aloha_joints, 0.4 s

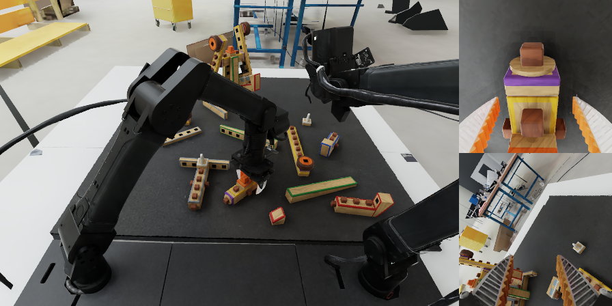R joints 27 75 50 5 42 64, 401 -239 305, 90 -36 -25, -42 -51 -75, 39. L joints -48 133 98 -56 -1 -3, 282 -47 27, -1 2 -100, -73 -68 0, 63. Camera -218 11 557, 77 0 -64, 1 -100 1
[-0.846, 2.322, 1.710, -0.972, -0.012, -0.054, 0.69, 0.468, 1.317, 0.880, 0.081, 0.741, 1.123, 0.43]

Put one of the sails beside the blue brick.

[-0.789, 2.134, 1.760, -1.121, -0.015, -0.052, 0.70, 0.468, 1.317, 0.880, 0.081, 0.741, 1.124, 0.42]
